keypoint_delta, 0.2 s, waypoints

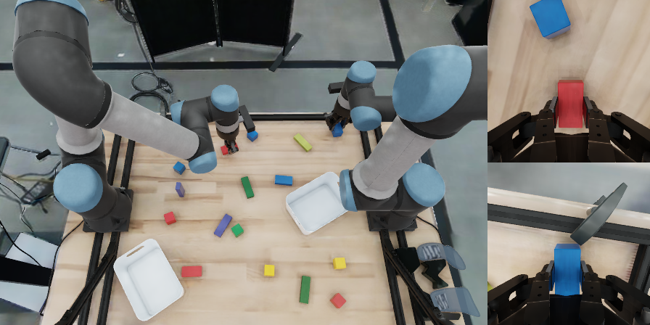R 337 994 626, 0 100 -1, 99 0 15, 29. L -60 1000 545, -1 100 0, 37 0 -93, 28. Camera 1029, -1 90 43, 100 1 0

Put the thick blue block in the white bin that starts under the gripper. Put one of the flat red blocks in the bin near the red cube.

R500498502528499504472499496 L501496500492500526512500474
